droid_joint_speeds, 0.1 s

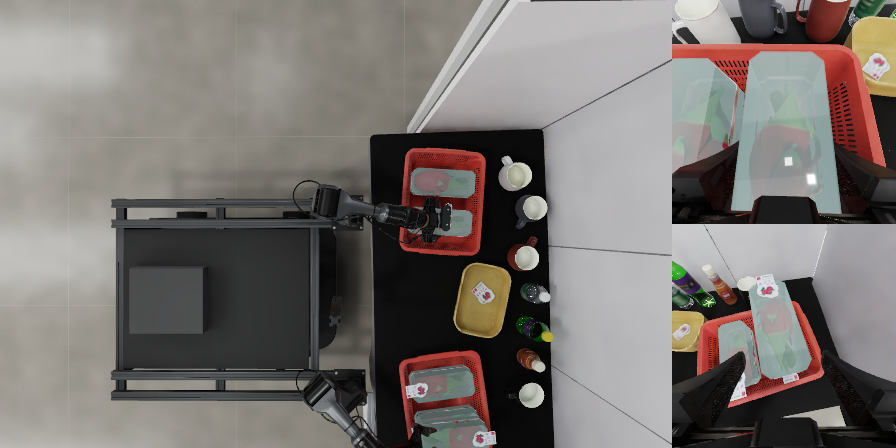R joints -47 55 -61 28 67 -40, 231 -405 263, 69 -9 -71, -14 -99 -2, 98. L joints -11 68 -39 6 32 -9, 287 270 97, 54 -5 -84, -8 -100 0, 85. Camera -14 244 2011, -2 1 -100, 100 -1 -2

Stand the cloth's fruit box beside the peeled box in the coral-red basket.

[-0.05, 0.01, -0.01, 0.03, 0.03, -0.01, 0.00, -0.01, 0.03, 0.09, 0.04, -0.12, -0.05, 0.25]
